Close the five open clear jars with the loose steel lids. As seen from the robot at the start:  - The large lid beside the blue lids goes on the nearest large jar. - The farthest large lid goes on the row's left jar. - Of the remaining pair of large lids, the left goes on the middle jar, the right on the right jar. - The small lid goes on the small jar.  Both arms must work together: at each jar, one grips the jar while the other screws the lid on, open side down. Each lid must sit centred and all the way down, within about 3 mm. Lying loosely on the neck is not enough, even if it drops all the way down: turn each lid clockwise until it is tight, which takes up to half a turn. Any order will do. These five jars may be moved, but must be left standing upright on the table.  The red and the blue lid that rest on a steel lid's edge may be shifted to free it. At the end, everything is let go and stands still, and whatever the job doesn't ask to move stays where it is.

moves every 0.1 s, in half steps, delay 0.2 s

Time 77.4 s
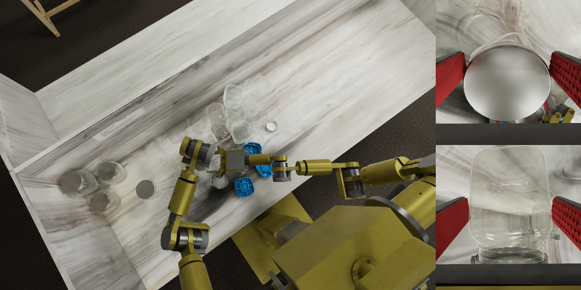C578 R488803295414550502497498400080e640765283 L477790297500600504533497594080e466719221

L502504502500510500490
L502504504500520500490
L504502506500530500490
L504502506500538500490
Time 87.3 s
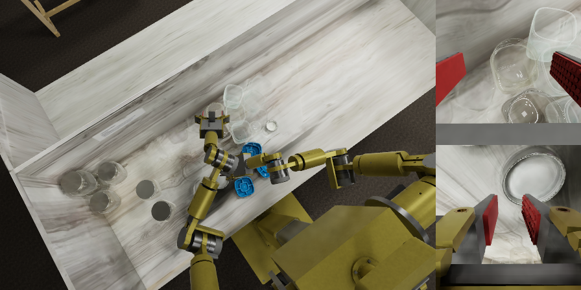C578 R507802284450586495509499400026e622751296 L496776351500572569600499501081e478733219

hold
hold
hold
R496508502 L494504508500502502460
R492514504 L488510514500506502460
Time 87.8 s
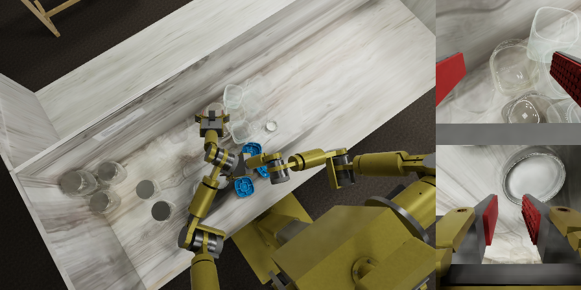C578 R507802284450586495509499400026e622751295 L496776351500573569600499501081e478732219

R486526506 L476522528502510500460
R482536508500502498500 L466530542502512500474
R488534506 L470532530500508500494e490464516
R494528504 L482530518e492474512
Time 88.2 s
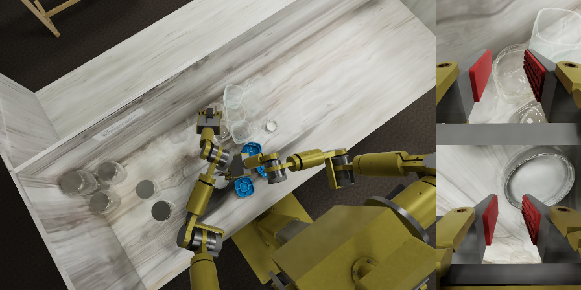C578 R505808285451587495509499400026e621751295 L491781357504572569600501494026e477729221

R498526502 L492532508
R500524500 L498532502498502500500
R502518500 L500522500
R502512500 L500514498
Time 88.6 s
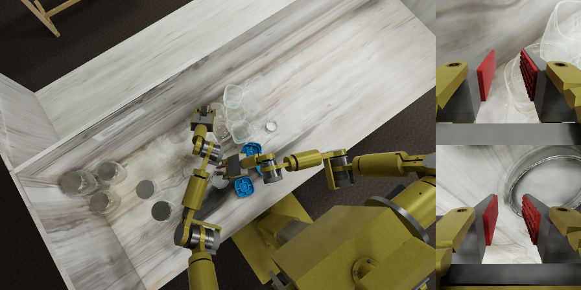C578 R503813286450587495509499400026e621751294 L489786360505572570600500492026e476726222

R500506500500500500474 L500506500500500500474
R500500500500500500474 L500502500500500500474
R500500500500500500483 L500500500500500500484
hold
